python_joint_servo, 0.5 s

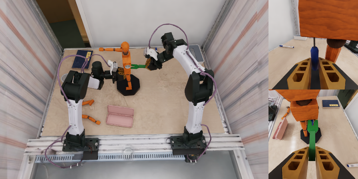R joints 14 116 109 -64 -44 -63, 409 -85 205, 5 72 -69, 100 -9 -2, 14. L joints -13 126 61 60 72 0, 409 45 130, 7 -100 -1, -99 -7 11, 15. Camera -171 4 939, 50 -1 -87, -2 -100 0
right.servo_j([0.244, 2.031, 1.894, -1.114, -0.761, -1.106])
right.gripper.move(0.014)
left.servo_j([-0.230, 2.208, 1.072, 1.051, 1.261, -0.008])
left.gripper.move(0.015)

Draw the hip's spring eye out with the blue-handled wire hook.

right.servo_j([0.264, 2.075, 1.916, -1.119, -0.757, -1.104])
right.gripper.move(0.000)
left.servo_j([-0.224, 2.299, 1.051, 1.058, 1.266, 0.002])
left.gripper.move(0.000)
